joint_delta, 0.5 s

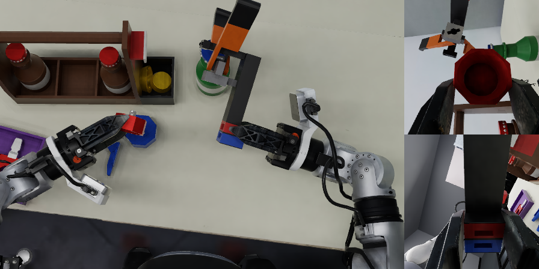R joints -42 -35 18 27 89 59 52, 298 -22 173, 15 96 25, 36 18 -92, 30. L joints -22 74 -32 7 46 -38 41, 295 142 155, 59 -81 7, 13 1 -99, 45. Camera 80 3 967, 25 3 -97, 11 -99 0

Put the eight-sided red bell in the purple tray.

R500500500500500500500470 L753920527351371705397455
